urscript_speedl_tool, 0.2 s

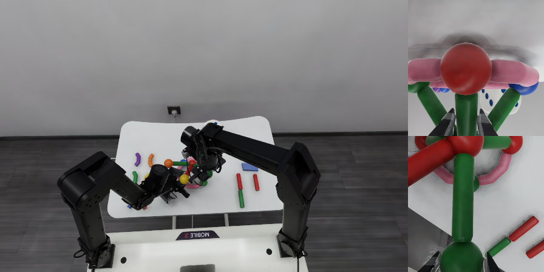R 13 770 339, 1 100 1, 71 -1 70, 33. L -78 868 378, 56 60 56, -70 -1 71, 17. Camera 925, 0 84 54, 100 1 0

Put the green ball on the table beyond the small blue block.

speedl(in_tool([-0.028, -0.005, -0.013, 0.00, 0.00, 0.00]), a=5) # right
rq_move(255) # right
speedl(in_tool([0.000, 0.002, 0.001, 0.00, 0.00, 0.00]), a=5) # left
rq_move(255) # left
